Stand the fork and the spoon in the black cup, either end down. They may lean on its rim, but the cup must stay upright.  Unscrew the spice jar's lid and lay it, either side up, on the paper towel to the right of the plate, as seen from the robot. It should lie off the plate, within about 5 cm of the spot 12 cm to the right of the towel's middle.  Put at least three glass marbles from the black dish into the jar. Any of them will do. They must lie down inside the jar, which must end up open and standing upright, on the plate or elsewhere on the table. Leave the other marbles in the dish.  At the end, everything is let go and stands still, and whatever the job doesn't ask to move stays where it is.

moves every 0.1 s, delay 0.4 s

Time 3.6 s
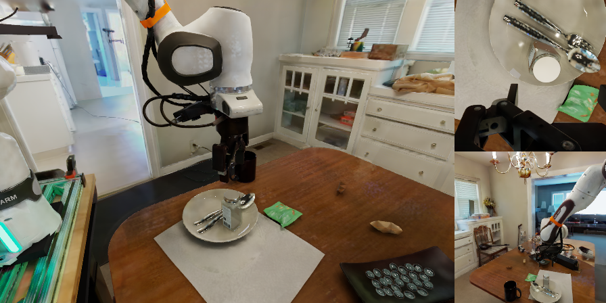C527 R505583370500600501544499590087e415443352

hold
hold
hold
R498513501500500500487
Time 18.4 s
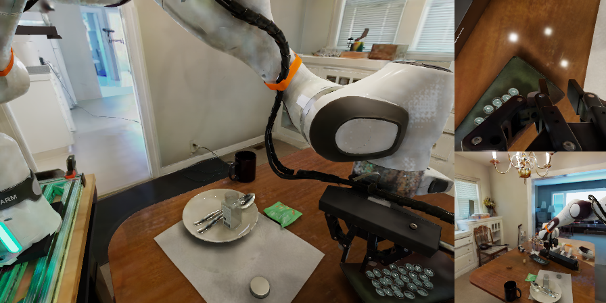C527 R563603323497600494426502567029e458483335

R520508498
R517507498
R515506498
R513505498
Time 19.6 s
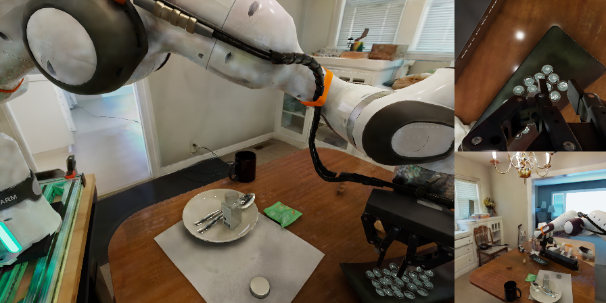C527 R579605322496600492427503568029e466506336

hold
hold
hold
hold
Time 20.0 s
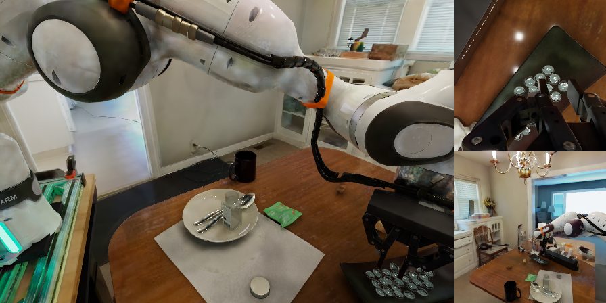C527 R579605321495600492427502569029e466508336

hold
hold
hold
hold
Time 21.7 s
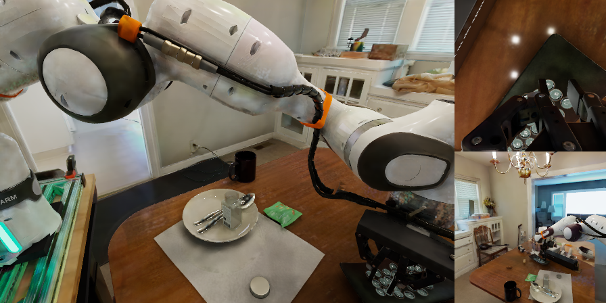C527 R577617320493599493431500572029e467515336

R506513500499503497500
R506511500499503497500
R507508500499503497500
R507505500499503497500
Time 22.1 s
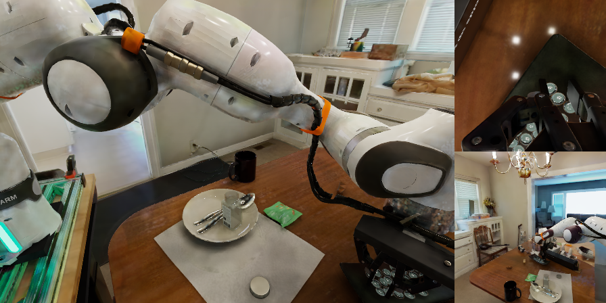C527 R577619320493599493432500573029e467517336

R506504500499503498500
R505505500499503498500
R505504500499503498500
R504504500499502498500
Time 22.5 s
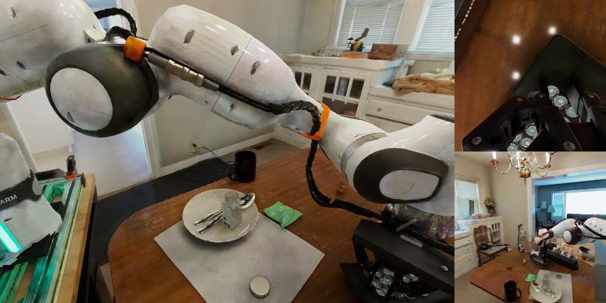C527 R577621320493600493432500573029e467519336

R503504500
R501503500
R500503499
R499503499
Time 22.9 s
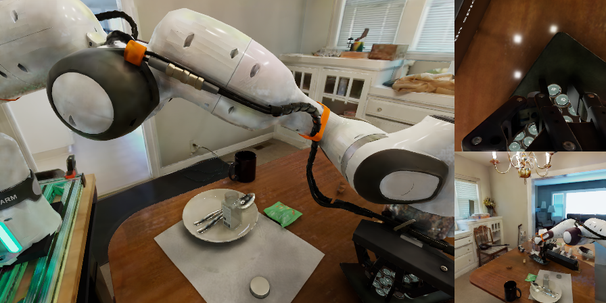C527 R578621320494600493433502574029e467520336

R498502499
R498502499
R498502499
R498502499
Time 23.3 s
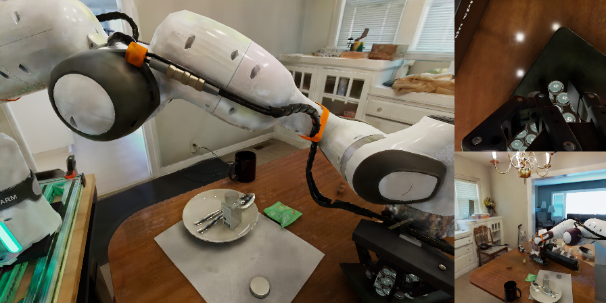C527 R579621321496600493434503575029e467520336

R498502499
R498502499
R498502499
R498502499499500501471
R498502499499500501471
R498502499499500501473
R498502498500500501484
R498502498500500501484
R498502498500500501484
R497498498
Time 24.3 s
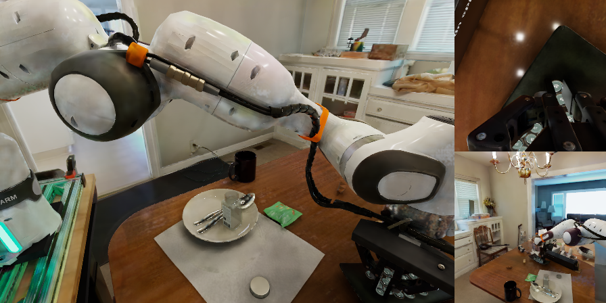C527 R579622321496600492434503575016e467520336

R497494498
R496485498
R495476498
R491458500
R487441504500501501490
R474441512501504501490
R462447520501507501490
R450458527502509501490
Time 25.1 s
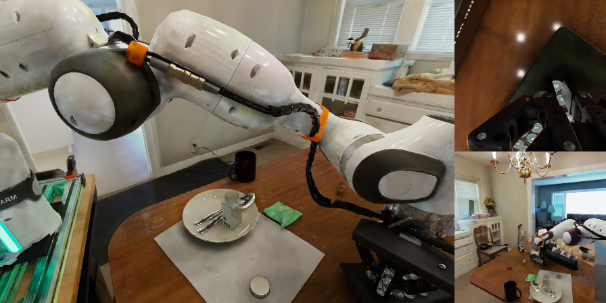C527 R579621320496600492434503575016e467518336

R442467532502510502490
R437472535502511502490
R436472535502511501490
R446474528502508501490
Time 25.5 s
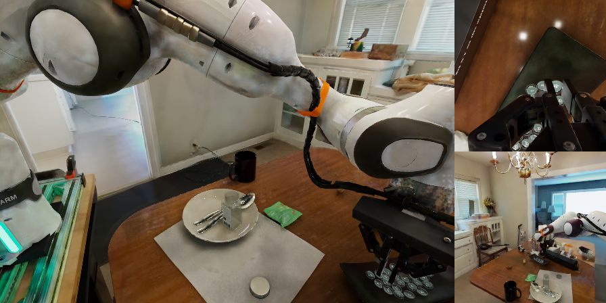C527 R578609322498600492437505578016e466504337

R447473527502508500490
R448472527502509500490
R446472529502510499490
R454474526502508499490
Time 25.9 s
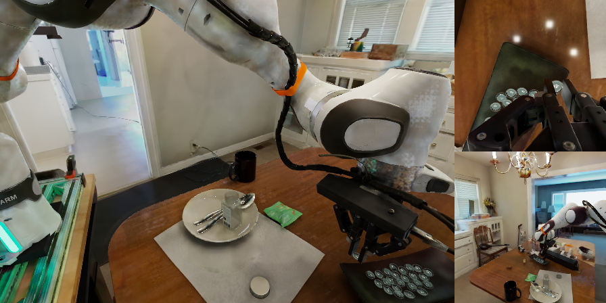C527 R566605330496600493446504584016e461487340

R453473527502508499490
R452473528502509499490
R449473530502510499490
R456475526502508499490
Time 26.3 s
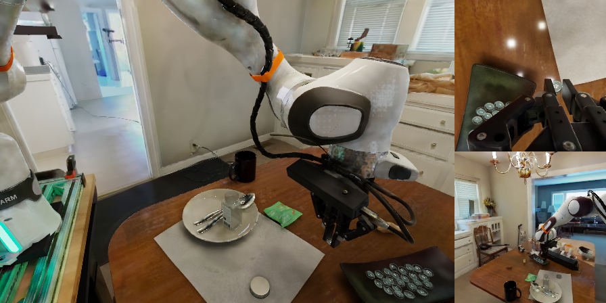C527 R555602337496600494454503589016e455475342

R455474527502508499490
R454473528501509498490
R451473530501510498490
R458475526501507498490
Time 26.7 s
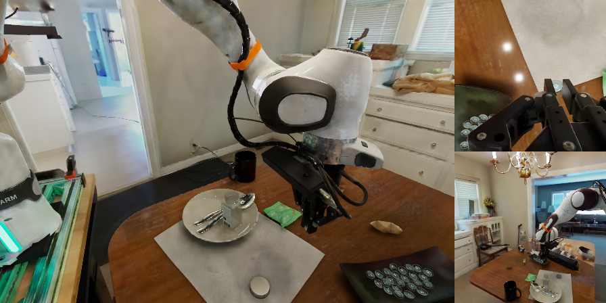C527 R545599343496600496463503593016e449467345

R456475527502507498490
R455474527502508498490
R452474528502510498490
R459476524502508498490
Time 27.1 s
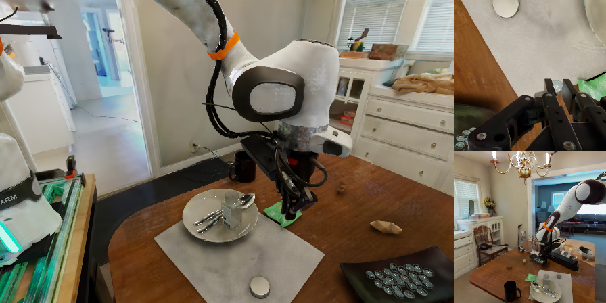C527 R534596351497600497473503596016e441459348

R458477526502508498490
R456478526502508498490
R456480527501508498490
R458485526501507498490
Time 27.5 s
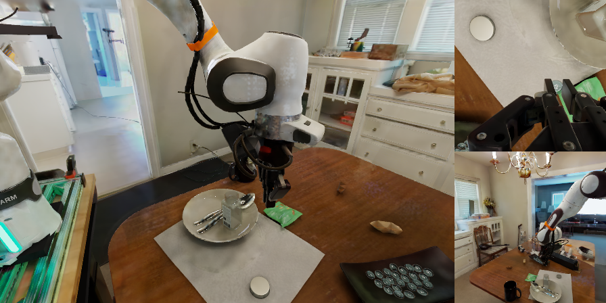C527 R525593357498600498481502598016e435453350

R463489523501506498490
R468493519501504499490
R476493513501503499490
R483495510
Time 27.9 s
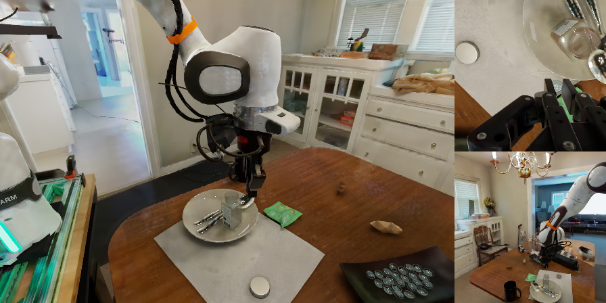C527 R515591363498600499490501599016e428449351

R488497508
R490498508
R491499509
R491500510
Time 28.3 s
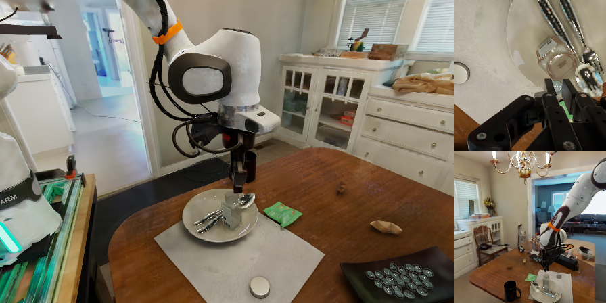C527 R508592367499600499496501600016e424447352

R492501510
R493502510
R494500509
R496498508
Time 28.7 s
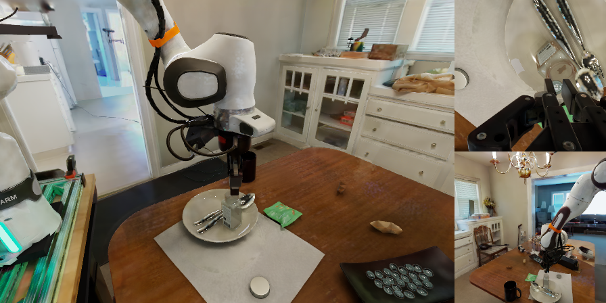C527 R506594368499600499497501600016e424447353

R497496508
R497494508
R497494508
R497494507
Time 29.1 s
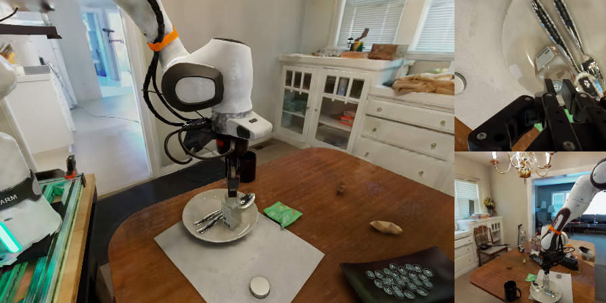C527 R505596368499600499497501600016e424447353

R497494507
R497494504
R498494502
R498495500
R497497499
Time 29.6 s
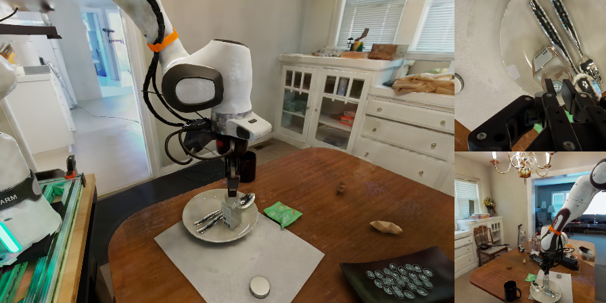C527 R505596369499600499496501600016e425447353

R498498499
R498500499
hold
hold
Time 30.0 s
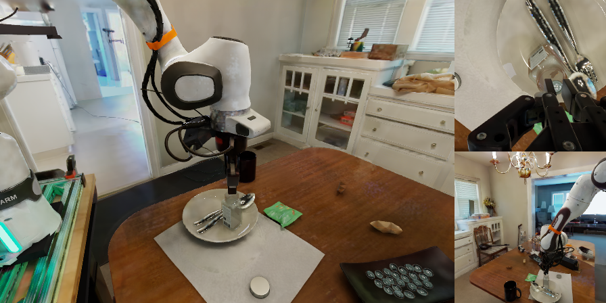C527 R505595371500600500495500600016e424447353

hold
hold
R501501499500500500514
R501501499500500500511
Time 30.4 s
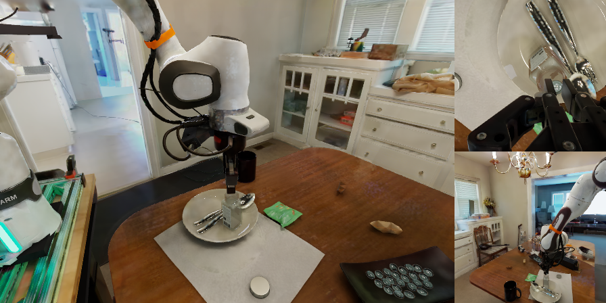C527 R504594370500600500495500600016e423446353

R501501499500500500511
hold
R513496493500501500500
R525491486500503500500
R533488483501503501500
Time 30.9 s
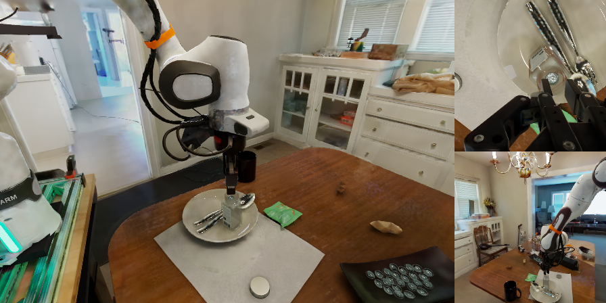C527 R504594370500600500495500600025e423446353

R541492479501505501500
R546499477501506502500
R549506476500507502500
R538510483500504502500
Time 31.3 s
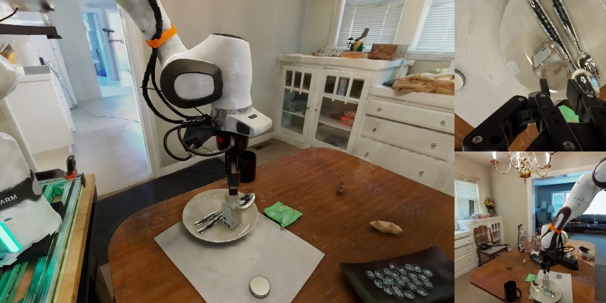C527 R507592368500600500499500600027e424447352

R539513483500505502500
R541514483501507503500
R546514480501509503500
R540513482500507502500
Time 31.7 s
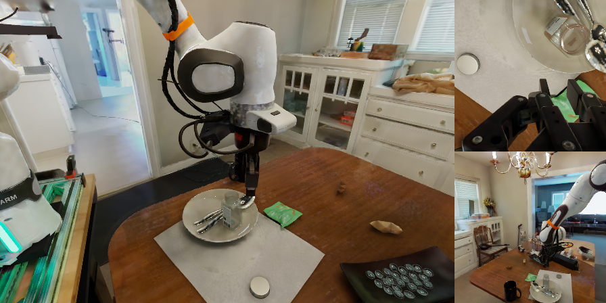C527 R517590362500600501506499600027e427448351

R542514481500508502500
R543515481500509502500
R547515479500510503500
R541514482500508502500
